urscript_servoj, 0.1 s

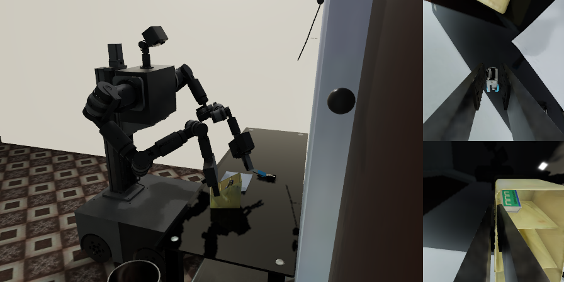R joints 141 -84 36 81 38 -97 33, 453 -242 80, 20 8 -98, -33 94 0, 2. L joints -128 -107 155 -65 -9 63 62, 545 -18 120, 48 -37 -80, -59 54 -60, 18. Camera 850 -1415 775, -32 88 -34, 94 34 0
servoj([2.4652, -1.4621, 0.6308, 1.4139, 0.6574, -1.6950, 0.5792]) # right
rq_move(249) # right
servoj([-2.2342, -1.8673, 2.6998, -1.1295, -0.1566, 1.1055, 1.0846]) # left
rq_move(203) # left

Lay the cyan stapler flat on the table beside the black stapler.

rq_move(255) # right
servoj([-2.2225, -1.8836, 2.7251, -1.0490, -0.0861, 1.1215, 1.2886]) # left
rq_move(225) # left
